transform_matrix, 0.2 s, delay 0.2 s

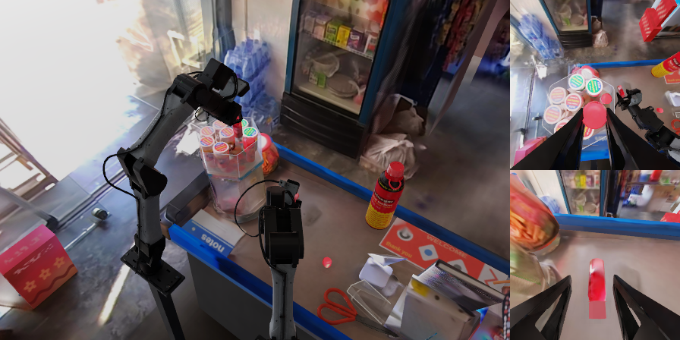R 473 52 44, 86 24 -46, 26 -97 -2, 60. L 401 224 381, 64 -3 -77, -4 -100 0, 31. Camera -332 -415 1198, 54 41 -74, 61 -79 0
right matrix: 0.450 0.255 0.856 0.473 0.100 -0.967 0.236 0.052 0.888 -0.021 -0.460 0.044; gripper: 0.060
left matrix: 0.768 -0.043 0.639 0.401 -0.031 -0.999 -0.030 0.224 0.639 0.003 -0.769 0.381; gripper: 0.031

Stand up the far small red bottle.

right matrix: 0.472 0.238 0.849 0.474 0.108 -0.971 0.213 0.044 0.875 -0.009 -0.484 0.004
left matrix: 0.762 -0.028 0.647 0.401 -0.022 -1.000 -0.017 0.226 0.647 -0.001 -0.762 0.384; gripper: 0.026
